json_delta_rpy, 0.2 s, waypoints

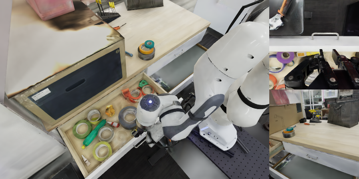R 222 358 6, 1 3 -100, -1 100 3, 28. Camera 72 540 800, 41 -35 -84, -65 -76 0

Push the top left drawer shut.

{"arm": {"position": {"x": -40.4, "y": -2.9, "z": -10.1}, "rotation": {"roll": -1.8, "pitch": 0.1, "yaw": -1.0}, "grip": 0.31}}
